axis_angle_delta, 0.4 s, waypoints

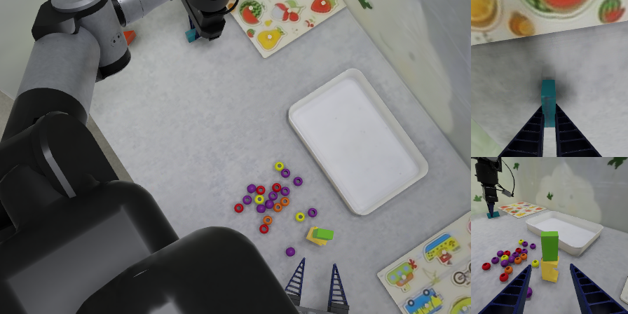R 249 -87 100, 69 70 -18, 71 -71 0, 56. L 329 451 17, -17 2 -99, -12 -99 0, 15. Camera 133 14 1114, 10 15 -98, 83 -56 0

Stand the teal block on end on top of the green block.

right position: 0.0 0.0 0.0
left position: -0.1 -2.5 3.6; rotation: -0.39 -0.87 -0.28 13.2; gripper: 0.0
